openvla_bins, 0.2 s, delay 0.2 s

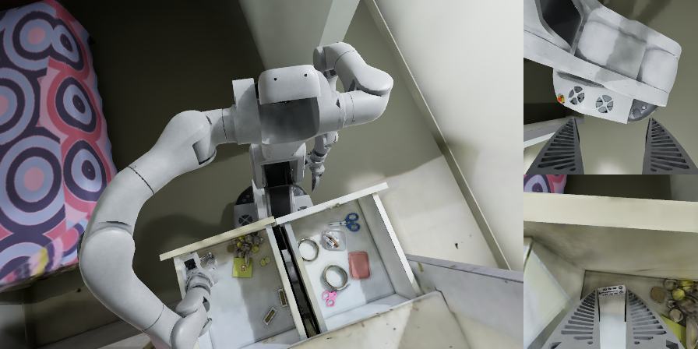R -217 333 960, -13 -7 99, 92 -38 9, 45. L 249 36 1351, -9 59 80, -43 -75 50, 119. Base. Camera 1055, 0 -23 -97

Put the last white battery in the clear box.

137 138 127 129 131 141 0 128 128 128 128 128 128 252 128 128 128
